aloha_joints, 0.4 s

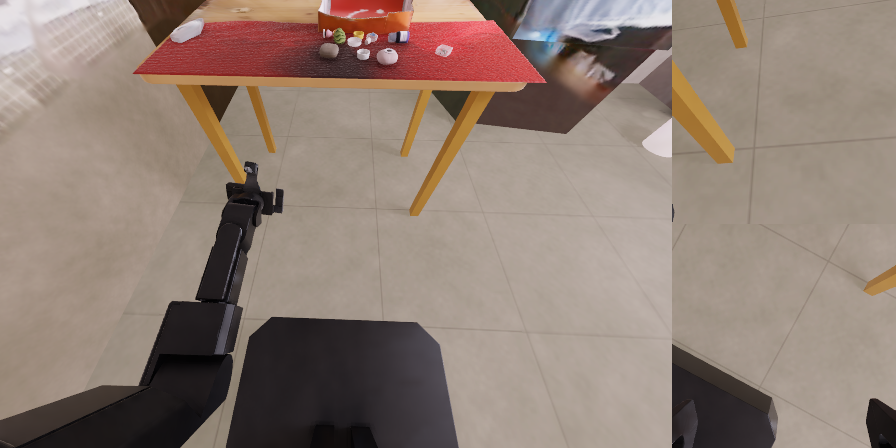R joints -108 49 77 -113 -97 -38 88, 539 -183 238, 37 21 -90, 48 -88 0, 76. L joints 7 -8 -1 87 0 -1 -33, 618 257 -210, 87 6 -50, -2 -99 -15, 99. Torso joints 200. Base. Camera 219 23 286, 50 2 -86, 4 -100 0
[0.116, -0.141, -0.017, 1.514, -0.005, -0.016, -0.581, 0.99, -1.878, 0.853, 1.352, -1.965, -1.691, -0.656, 1.540, 0.76, 0.200, 0.000, 0.000, 0.000]

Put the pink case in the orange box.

[0.116, -0.141, -0.017, 1.514, -0.005, -0.016, -0.581, 0.99, -1.878, 0.853, 1.352, -1.965, -1.691, -0.656, 1.540, 0.76, 0.200, 0.020, 0.003, 0.000]
